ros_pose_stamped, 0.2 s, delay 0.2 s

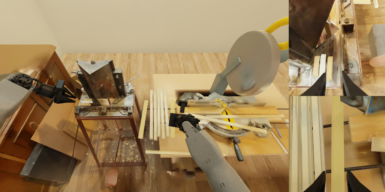R 518 -108 111, 54 7 -84, -10 -99 -14, 30. L 569 421 221, 8 -73 -67, -100 -3 -8, 23. Base. Head 0 56. Camera 163 63 823, 58 0 -81, 1 -100 1
right_pose: {position: {x: 0.5185, y: -0.1081, z: 0.1113}, orientation: {x: -0.957, y: 0.066, z: -0.278, w: 0.053}}
right_gripper: {position: 0.0300}
left_pose: {position: {x: 0.5687, y: 0.4213, z: 0.2213}, orientation: {x: 0.644, y: -0.650, z: 0.314, w: 0.253}}
left_gripper: {position: 0.0226}
base: {forward: 0.0000, left: 0.0000, turn_left: 0.000}
head: {pan: 0.000, tilt: 0.974}

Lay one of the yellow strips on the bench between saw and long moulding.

right_pose: {position: {x: 0.5370, y: -0.1059, z: 0.0998}, orientation: {x: -0.958, y: 0.070, z: -0.272, w: 0.054}}
right_gripper: {position: 0.0318}
left_pose: {position: {x: 0.5164, y: 0.3891, z: 0.2288}, orientation: {x: 0.646, y: -0.648, z: 0.317, w: 0.250}}
left_gripper: {position: 0.0362}
base: {forward: 0.0000, left: 0.0000, turn_left: 0.003}
